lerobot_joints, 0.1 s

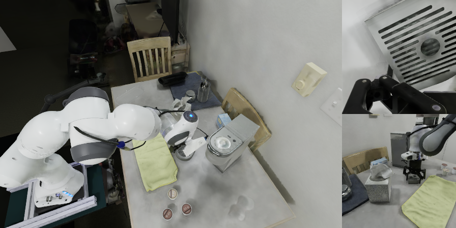R joints -32 45 32 -109 -25 143 -94, 600 9 11, -6 13 -99, -96 -27 2, 89. Camera 361 -472 954, 23 61 -76, 93 -36 0
{"j1.pos": -32.5, "j2.pos": 45.4, "j3.pos": 31.9, "j4.pos": -108.8, "j5.pos": -25.2, "j6.pos": 143.0, "j7.pos": -93.7, "grip.pos": 100}

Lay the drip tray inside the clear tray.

{"j1.pos": -32.9, "j2.pos": 45.6, "j3.pos": 31.8, "j4.pos": -108.8, "j5.pos": -25.7, "j6.pos": 144.2, "j7.pos": -93.8, "grip.pos": 100}
